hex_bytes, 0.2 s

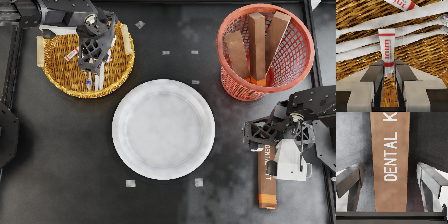R 251 785 134, -1 98 -20, -100 0 5, 57. L -158 761 371, 1 100 1, 26 -1 96, 10. Camera 803, 1 96 28, 100 -1 0

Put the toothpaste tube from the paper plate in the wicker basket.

8008008008008008001B7803806806800800800E2A
